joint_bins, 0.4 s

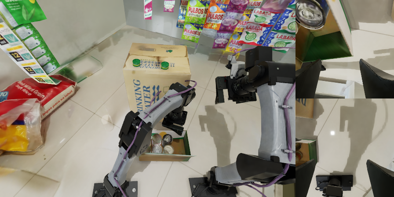R joints -12 84 111 -87 -5 -10, 271 -280 318, 50 -2 -87, -2 -100 1, 87. L joints -47 122 117 -88 4 -114, 244 -104 136, -10 -1 -100, 91 -40 -9, 64. Camera -81 65 797, 63 -1 -78, -5 -100 -2

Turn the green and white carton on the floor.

128 128 128 128 128 128 255 127 130 127 132 129 123 187
